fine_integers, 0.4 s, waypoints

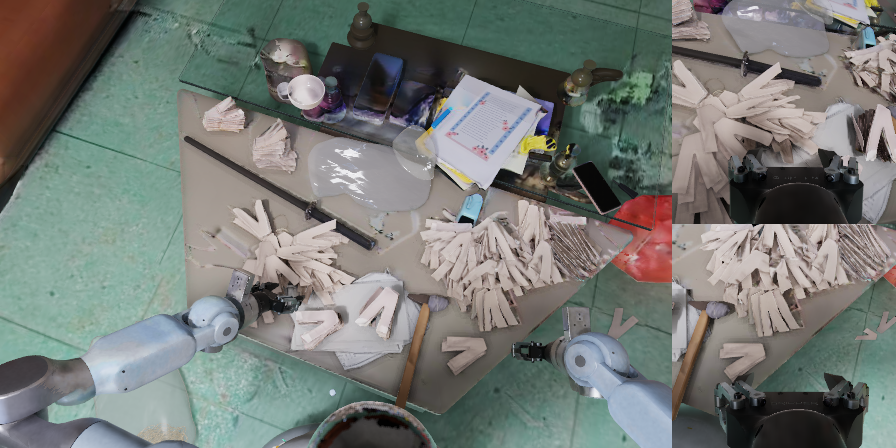R 310 -396 199, 25 0 -97, 0 -100 0, 92. L 449 153 125, 46 -43 -78, -43 -87 22, 76. Camera 44 35 1409, 42 1 -91, 3 -100 0
30952,-39619,19915,-31114,36,-4023,9197,44914,15305,12513,26222,-5121,8045,7564

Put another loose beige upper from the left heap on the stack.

30922,-39633,19900,-31120,35,-4014,9230,47184,27785,7533,27288,19,7538,7796
